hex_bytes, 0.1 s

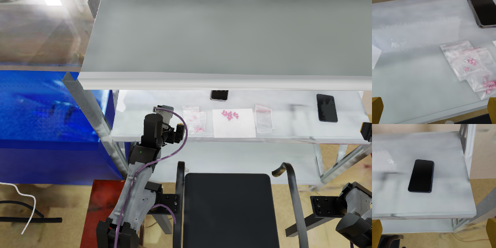R 609 778 433, 2 58 82, 100 3 -4, 93. L -100 884 519, 21 55 81, 97 1 -26, 93. Camera 993, -3 86 50, 100 3 0

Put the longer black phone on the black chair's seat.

8008008008008008000007E883A8638047DE7FD000
